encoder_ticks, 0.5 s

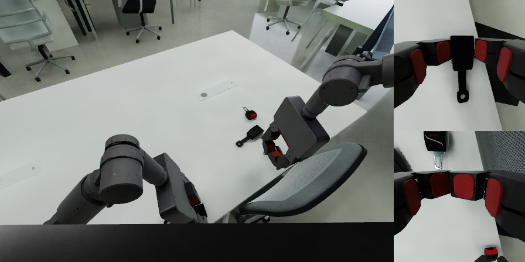R joints 23 81 -48 -83 -57 -49 -49, 533 -315 74, 6 6 -100, -97 -21 -7, 0. L joints -101 -110 158 -111 -10 115 -2, 339 -11 37, 0 -34 -94, -97 -23 8, 24. Torso joints 582. Base. Head 0 52. Camera 139 -2 765, 62 -1 -79, -1 -100 0
2304,2973,1506,1102,1399,1493,1491,0,904,792,3845,787,1938,3352,2022,24,582,0,0,2048,2048,2639

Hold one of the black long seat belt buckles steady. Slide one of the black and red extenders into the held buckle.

2261,2935,1535,1218,1431,1421,1371,74,857,822,3815,819,1875,3311,2034,15,582,0,0,2048,2048,2639
